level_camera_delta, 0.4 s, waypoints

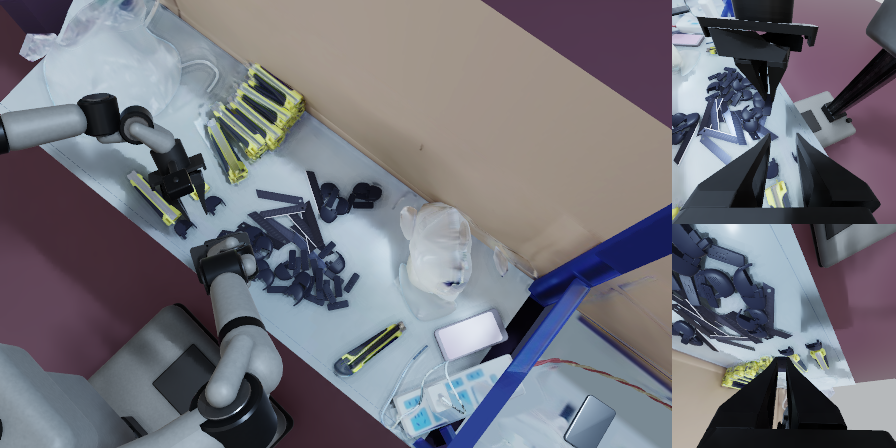R -202 1267 270, -10 93 36, -96 1 -29, 10. L -257 1242 337, 31 63 -71, -92 0 -40, 30. Camera 1368, 0 97 24, 100 0 0

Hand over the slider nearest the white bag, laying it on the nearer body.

R490498503500494500490 L504500495499500499499
